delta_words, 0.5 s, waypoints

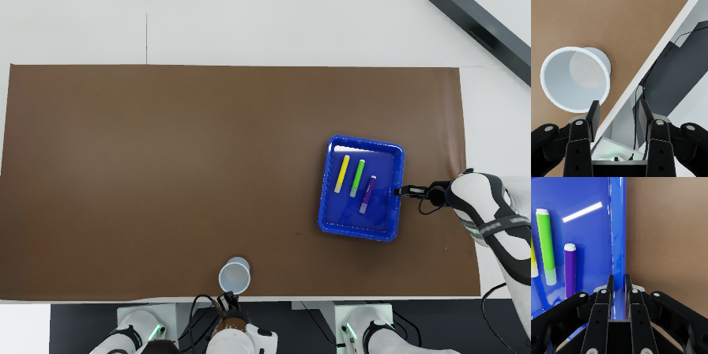R 465 826 35, -41 91 6, 90 41 -15, 17. L -52 715 -276, 0 100 0, 54 0 -84, 44. Camera 870, 2 99 10, 100 -3 0

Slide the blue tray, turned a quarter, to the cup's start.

R up 1 near 1 tipaway 1 open 27 L right 2 down 26 away 15 tipaway 0 open 1
